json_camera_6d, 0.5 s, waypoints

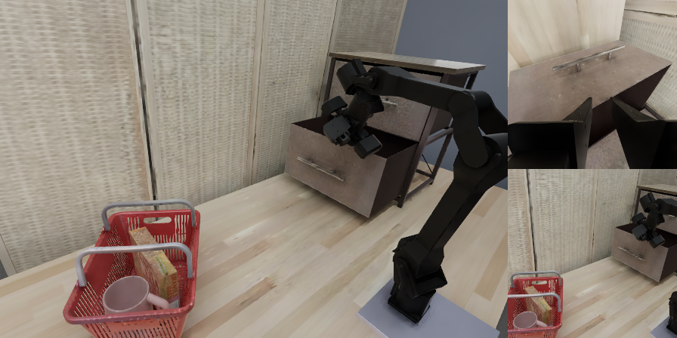R 257 -85 812, -1 41 91, -50 -79 35, 21. Camera 536, 6 -89 -45
{"arm": {"position": [0.257, -0.085, 0.812], "rotation": [-0.868, 0.447, -0.217, -0.496, -0.793, 0.353], "gripper": 0.021}}

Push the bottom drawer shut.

{"arm": {"position": [0.277, -0.044, 0.853], "rotation": [-0.894, 0.445, -0.047, -0.445, -0.872, 0.205], "gripper": 0.022}}
